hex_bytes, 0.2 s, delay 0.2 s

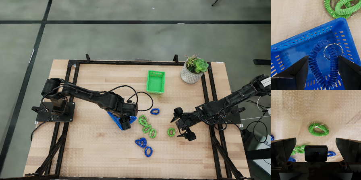R 232 980 207, -53 83 -19, 35 1 -94, 80. L -56 942 274, 22 97 8, 30 1 -95, 36. Camera 1030, 0 91 42, 100 0 0

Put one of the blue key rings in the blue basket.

8048048227FA7FE7FE19480680A823800800800FEA
